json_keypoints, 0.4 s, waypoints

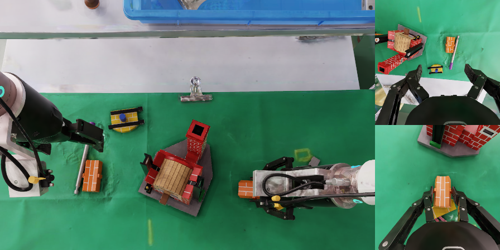R 408 -132 32, 11 46 -88, 99 -1 12, 44. L 443 214 196, 0 -15 -99, -3 99 -15, 93. Camera 249 10 891, 33 1 -94, 2 -100 0
{"right": {"points": [394.4, -187.4, 137.4, 376.3, -132.1, 27.7, 439.4, -132.7, 35.4]}, "left": {"points": [442.4, 232.3, 314.9, 441.3, 270.0, 187.6, 444.6, 158.0, 204.9]}}

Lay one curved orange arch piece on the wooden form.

{"right": {"points": [398.1, -171.8, 198.4, 383.4, -117.0, 89.6, 426.3, -95.8, 106.4]}, "left": {"points": [436.1, 233.1, 321.5, 431.7, 257.5, 191.4, 442.0, 149.4, 219.1]}}
